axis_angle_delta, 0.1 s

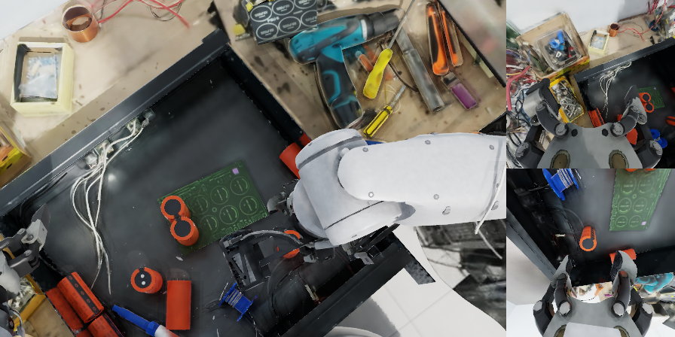R 300 -108 112, 1 14 -99, 100 -1 1, 75. L 463 238 217, 81 -14 -57, -15 -99 3, 121. Camera 228 -3 920, 22 -10 -97, -44 -90 0

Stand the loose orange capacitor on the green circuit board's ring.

right position: -0.2 0.2 -0.5; rotation: -0.50 -0.22 0.84 0.5; gripper: 7.4
